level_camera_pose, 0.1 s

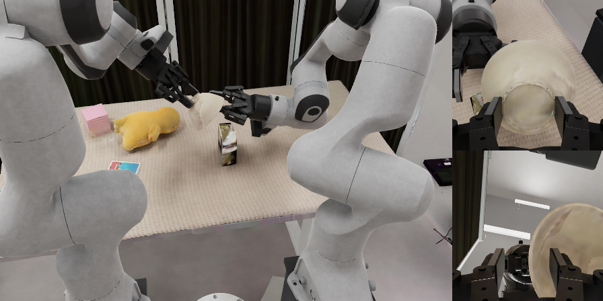R -29 668 960, -96 -25 -10, 5 19 -98, 40. L -95 620 912, 72 68 -13, -18 0 -98, 45. Camera 870, 0 66 75, 100 0 0
R493667490404475490505519402040 L476655478572568487482500402045

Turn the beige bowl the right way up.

R492666490403478490505521402040 L476655478572568487482500402035
